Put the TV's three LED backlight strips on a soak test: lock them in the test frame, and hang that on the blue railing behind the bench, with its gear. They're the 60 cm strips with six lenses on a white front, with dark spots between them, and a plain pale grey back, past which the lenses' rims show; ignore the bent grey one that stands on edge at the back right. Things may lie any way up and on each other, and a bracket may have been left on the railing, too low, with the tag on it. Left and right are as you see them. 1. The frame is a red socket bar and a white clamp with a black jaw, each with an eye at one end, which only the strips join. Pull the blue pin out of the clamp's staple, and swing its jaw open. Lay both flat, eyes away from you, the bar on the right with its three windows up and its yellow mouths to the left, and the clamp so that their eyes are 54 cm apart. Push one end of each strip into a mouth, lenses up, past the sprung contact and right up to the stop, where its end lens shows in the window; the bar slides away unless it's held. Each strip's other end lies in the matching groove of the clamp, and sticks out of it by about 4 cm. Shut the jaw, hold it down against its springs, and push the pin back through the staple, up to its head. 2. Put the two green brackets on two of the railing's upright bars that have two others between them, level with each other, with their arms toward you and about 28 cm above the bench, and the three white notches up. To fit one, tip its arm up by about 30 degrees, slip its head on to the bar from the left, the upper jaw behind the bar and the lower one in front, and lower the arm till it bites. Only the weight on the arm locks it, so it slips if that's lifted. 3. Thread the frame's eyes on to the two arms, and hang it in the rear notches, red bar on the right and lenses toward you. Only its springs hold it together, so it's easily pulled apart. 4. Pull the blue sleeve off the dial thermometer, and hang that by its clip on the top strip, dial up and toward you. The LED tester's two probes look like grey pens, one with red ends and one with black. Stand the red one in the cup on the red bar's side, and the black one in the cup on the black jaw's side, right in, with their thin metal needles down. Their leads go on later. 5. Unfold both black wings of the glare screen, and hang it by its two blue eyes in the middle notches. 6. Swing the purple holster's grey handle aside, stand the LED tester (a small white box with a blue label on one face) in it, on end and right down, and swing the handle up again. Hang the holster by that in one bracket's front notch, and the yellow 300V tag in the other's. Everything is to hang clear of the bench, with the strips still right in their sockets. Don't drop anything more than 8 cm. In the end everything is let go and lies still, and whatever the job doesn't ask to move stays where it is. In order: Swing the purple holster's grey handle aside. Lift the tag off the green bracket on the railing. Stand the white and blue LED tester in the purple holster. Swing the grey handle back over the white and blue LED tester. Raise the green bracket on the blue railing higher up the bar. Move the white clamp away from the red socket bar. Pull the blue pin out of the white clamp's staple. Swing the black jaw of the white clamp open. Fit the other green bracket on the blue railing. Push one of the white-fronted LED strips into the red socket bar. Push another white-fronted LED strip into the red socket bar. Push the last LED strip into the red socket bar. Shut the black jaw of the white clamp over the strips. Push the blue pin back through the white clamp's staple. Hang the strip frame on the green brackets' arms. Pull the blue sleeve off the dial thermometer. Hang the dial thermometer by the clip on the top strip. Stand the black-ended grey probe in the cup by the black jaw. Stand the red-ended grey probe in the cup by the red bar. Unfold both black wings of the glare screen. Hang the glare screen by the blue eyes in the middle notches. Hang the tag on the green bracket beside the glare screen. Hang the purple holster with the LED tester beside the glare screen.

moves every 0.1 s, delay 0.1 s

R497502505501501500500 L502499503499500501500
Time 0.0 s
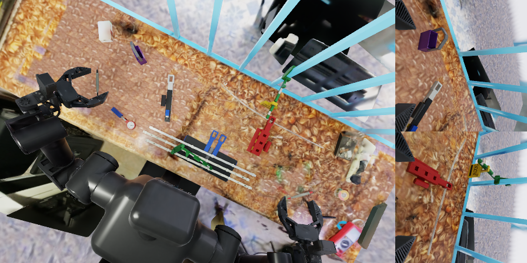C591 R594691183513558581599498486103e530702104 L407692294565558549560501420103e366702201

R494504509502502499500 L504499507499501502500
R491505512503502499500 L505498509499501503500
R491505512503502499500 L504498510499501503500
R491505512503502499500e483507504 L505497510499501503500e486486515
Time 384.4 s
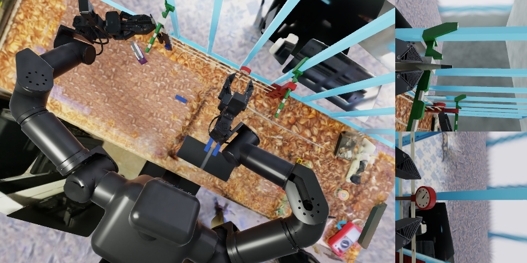C591 R541693297540542582590502456060e569624196 L456684344600500505505500400011e376643272

L499503500
L499503500
L499503500
L499503500
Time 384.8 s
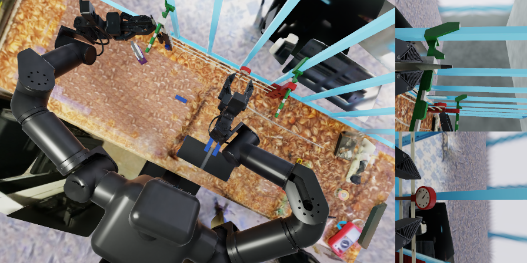C591 R541693297540542582590502456060e569624196 L457685343600500505505500400011e376644272

L499503500
L499503500
L499503500
L499503501
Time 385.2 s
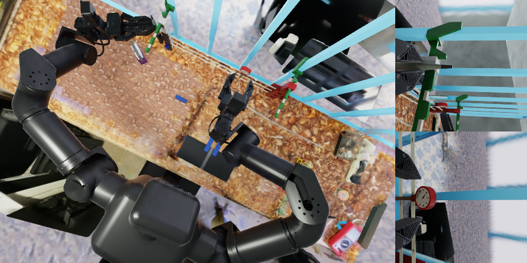C591 R541693297540542582590502456060e569624196 L457686343600500505505500400011e377645273

L499503501
L499503500
L499503500
L499503500
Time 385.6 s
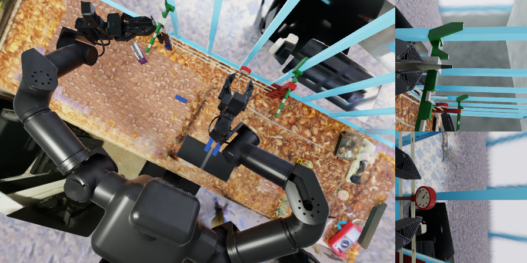C591 R541693297540542582590502456060e569624196 L456687344600500505505500400011e377645273

L500503500
L499503500
L499503500
L499503500
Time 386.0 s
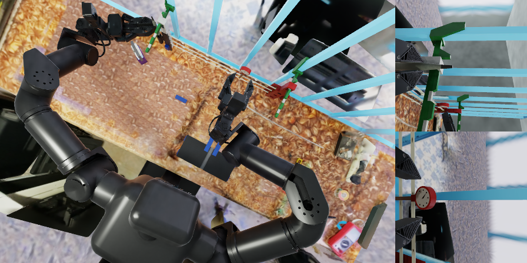C591 R541693297540542582590502456060e569624196 L456688344600500505505500400011e378646273

L499503500
L499503500
L499503500
L499503500
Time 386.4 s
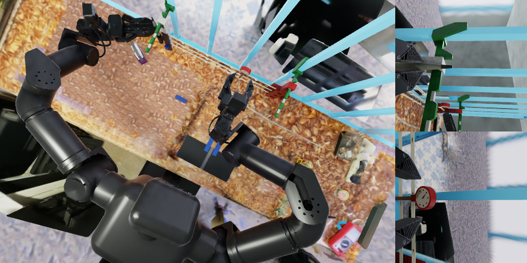C591 R541693297540542582590502456060e569624196 L456689344600500505505500400011e378646273

L499503500
L499503500
L499503500
L500503500
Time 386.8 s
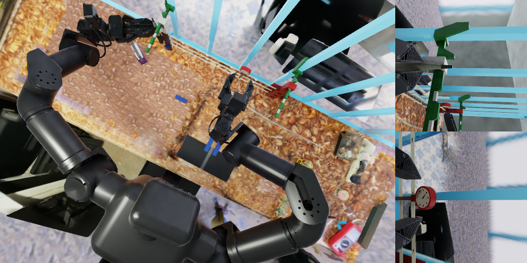C591 R541693297540542582590502456060e569624196 L456690344600500505505500400011e378647274

L500503500
L499503500
L499503500
L499503500
